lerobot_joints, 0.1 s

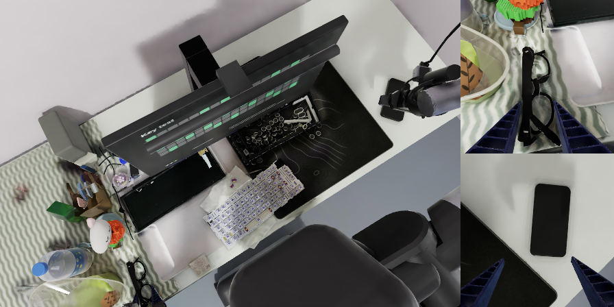R joints -33 -104 80 -82 -109 20 -59, 236 -660 80, 27 -27 -93, -70 -71 0, 100. L joints 54 38 -7 -119 28 2 92, 167 327 17, 76 -10 -65, -14 -99 0, 48. Camera 193 6 1014, 20 -12 -97, -52 -85 0
{"right_j1.pos": -32.7, "right_j2.pos": -103.6, "right_j3.pos": 80.0, "right_j4.pos": -82.1, "right_j5.pos": -109.5, "right_j6.pos": 19.9, "right_j7.pos": -59.4, "right_grip.pos": 97, "left_j1.pos": 54.0, "left_j2.pos": 38.2, "left_j3.pos": -6.9, "left_j4.pos": -119.3, "left_j5.pos": 27.7, "left_j6.pos": 2.4, "left_j7.pos": 92.3, "left_grip.pos": 47}

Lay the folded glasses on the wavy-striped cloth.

{"right_j1.pos": -31.7, "right_j2.pos": -101.6, "right_j3.pos": 79.0, "right_j4.pos": -77.3, "right_j5.pos": -114.3, "right_j6.pos": 21.4, "right_j7.pos": -62.9, "right_grip.pos": 97, "left_j1.pos": 53.5, "left_j2.pos": 38.1, "left_j3.pos": -7.4, "left_j4.pos": -118.5, "left_j5.pos": 27.7, "left_j6.pos": 1.9, "left_j7.pos": 92.4, "left_grip.pos": 40}
